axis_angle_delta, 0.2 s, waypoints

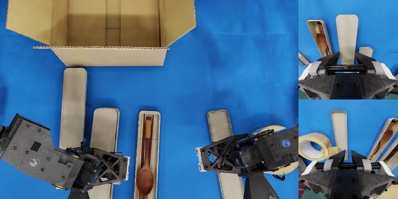R -124 -161 69, -4 8 -100, -15 99 8, 17. L -147 109 53, 1 -7 -100, 5 100 -7, 55. Camera -135 12 681, 21 -2 -98, 1 -100 2

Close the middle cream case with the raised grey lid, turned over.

right gripper: 1.7
left position: 0.1 0.0 -0.6; rotation: 0.11 -0.96 0.27 0.4; gripper: 4.3
